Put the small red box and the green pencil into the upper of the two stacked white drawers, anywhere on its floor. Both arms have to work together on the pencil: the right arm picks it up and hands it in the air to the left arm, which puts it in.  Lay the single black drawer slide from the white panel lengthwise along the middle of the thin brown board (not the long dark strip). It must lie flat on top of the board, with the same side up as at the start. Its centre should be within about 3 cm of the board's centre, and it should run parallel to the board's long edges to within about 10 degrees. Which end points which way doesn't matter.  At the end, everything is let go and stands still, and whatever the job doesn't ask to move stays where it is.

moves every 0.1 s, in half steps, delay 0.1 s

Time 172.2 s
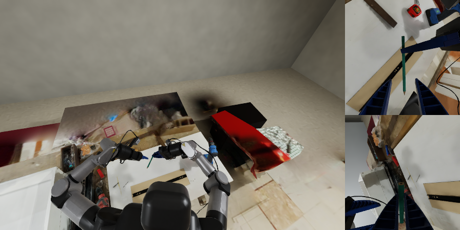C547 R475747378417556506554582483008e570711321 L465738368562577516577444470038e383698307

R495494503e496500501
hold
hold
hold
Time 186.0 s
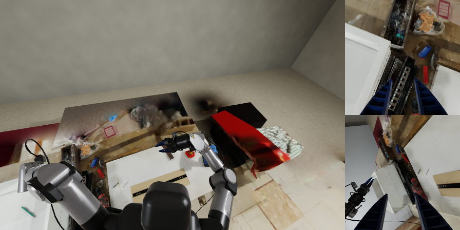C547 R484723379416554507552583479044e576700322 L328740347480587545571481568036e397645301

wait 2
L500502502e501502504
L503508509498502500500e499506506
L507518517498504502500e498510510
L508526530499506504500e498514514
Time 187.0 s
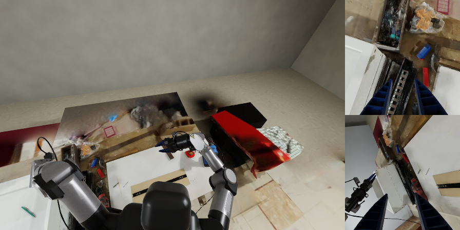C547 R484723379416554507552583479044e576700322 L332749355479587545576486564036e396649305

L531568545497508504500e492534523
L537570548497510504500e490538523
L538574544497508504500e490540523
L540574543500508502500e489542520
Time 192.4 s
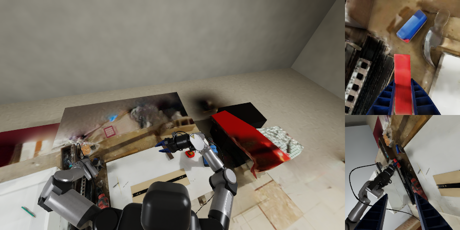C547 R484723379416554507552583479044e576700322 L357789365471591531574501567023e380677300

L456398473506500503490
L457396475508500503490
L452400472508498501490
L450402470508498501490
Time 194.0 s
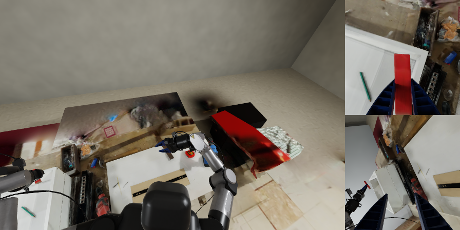C547 R484723379416554507552583479044e576700322 L309726331462583540574501568023e375673251

hold
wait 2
L486506488e498506498
L453530448500494498490e498522490
L421570397499486496490e497544477
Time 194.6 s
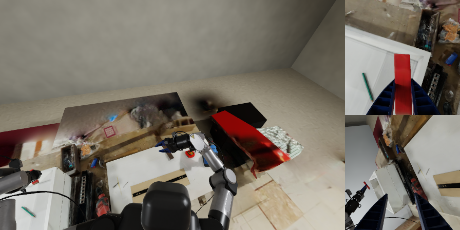C547 R484723379416554507552583479044e576700322 L307726329462583541574500568023e375675250

L412616355495480491490e498566471
L427656335492482489490e500580476
L457682335490486486490e503588480
L489684352488490484490e506586489
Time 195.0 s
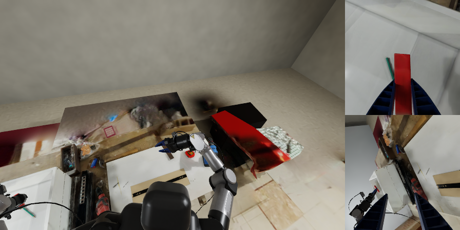C547 R484723379416554507552583479044e576700322 L291751300463587533567500575023e374687246

L511658388488494486490e506572499
L516602436493498491490e504546503
L508542477e502518502
L500508498
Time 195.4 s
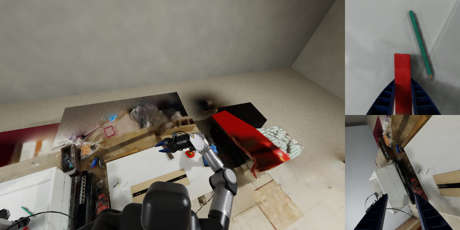C547 R484723379416554507552583479044e576700322 L292777280469591526564500576023e375699245

hold
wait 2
L500506500
L500510500
L500512500
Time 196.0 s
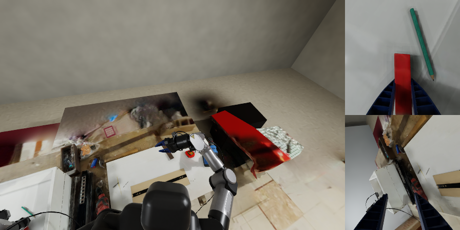C547 R484723379416554507552583479044e576700322 L292778280469591526564500576023e375700245

L499512496
L499510496
L498508498
L498504498498498500522
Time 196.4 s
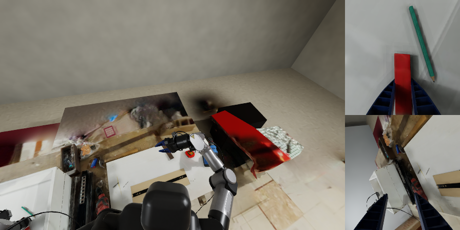C547 R484723379416554507552583479044e576700322 L292780280469591527565500576023e375701246

L498500498498498500522
L498498498500500500518
hold
L501478496500498500505
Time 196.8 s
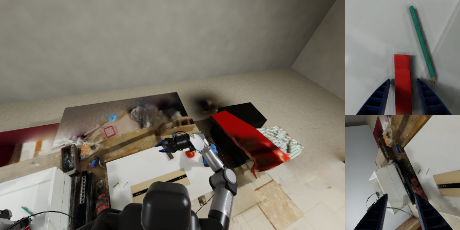C547 R484723379416554507552583479044e576700322 L292780280469591526564500576043e375700246

L500456498500498500505
L500428500500502500511
L500412502500502500509
L498404500500500502513
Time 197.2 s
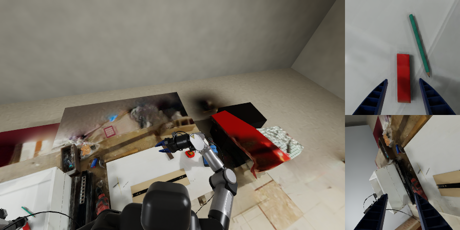C547 R484723379416554507552583479044e576700322 L292770280469592526564499577053e375695244

L498402500500500502509
L498416500500500500510
L498430502500500500506
L498462498
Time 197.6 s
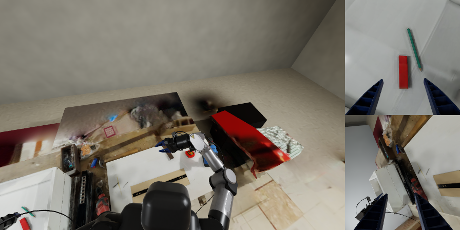C547 R484723379416554507552583479044e576700322 L292752280469592526564499577067e376686242

L497486495
hold
hold
hold
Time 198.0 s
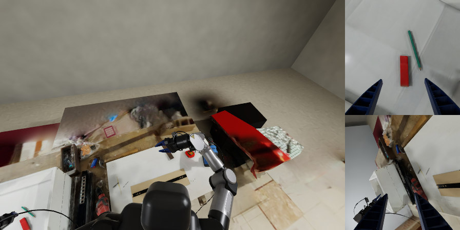C547 R484723379416554507552583479044e576700322 L292749280469592526564500577068e376684242

hold
hold
hold
hold
hold
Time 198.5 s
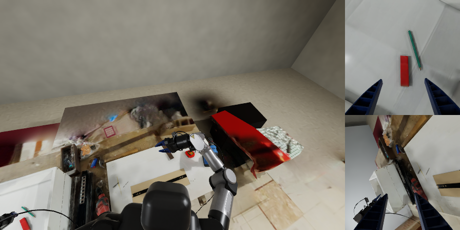C547 R484723379416554507552583479044e576700322 L292749280469591526564500577068e376684243

hold
hold
hold
hold
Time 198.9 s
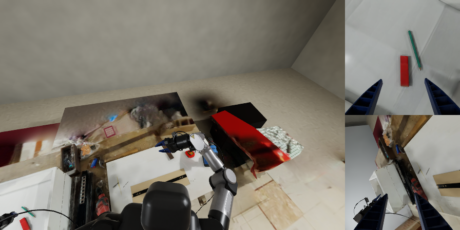C547 R484723379416554507552583479044e576700322 L292749280469591526564500577068e376684243

hold
hold
hold
hold
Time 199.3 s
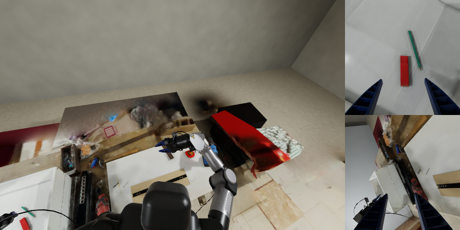C547 R484723379416554507552583479044e576700322 L292749280469591526564500577068e376684243

done
